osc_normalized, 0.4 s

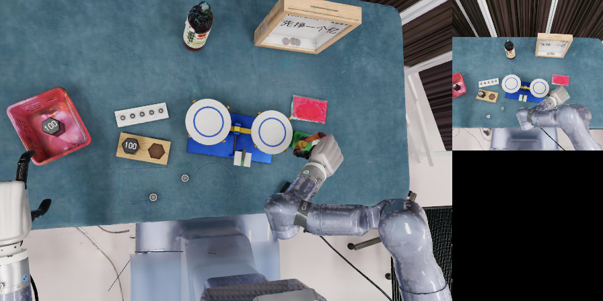R 401 -175 112, 41 27 -87, 54 -84 0, 24, tips -13 98 121, -27 124 138, -29 76 89, -43 78 74, -58 79 61. L 330 454 198, 48 -39 -79, 87 10 48, 104, tips 11 65 141, 23 160 143, 23 80 76, 40 82 68, 57 81 60. Camera 350 246 894, 5 -25 -97, -3 -97 25

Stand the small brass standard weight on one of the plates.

[0.135, 0.329, 0.048, -0.001, 0.000, 0.075, 1.00, 0.000, 0.000, 0.000, 0.000, 0.000, 0.000, 0.000, 0.000, 0.000, 0.000, 0.000, 0.000, 0.000, 0.000, 0.000, 0.000, 0.000, 0.000, 0.000, 0.000, 0.000, -1.00, 0.000, 0.000, 0.000, 0.000, 0.000, 0.000, 0.000, 0.000, 0.000, 0.000, 0.000, 0.000, 0.000, 0.000, 0.000]
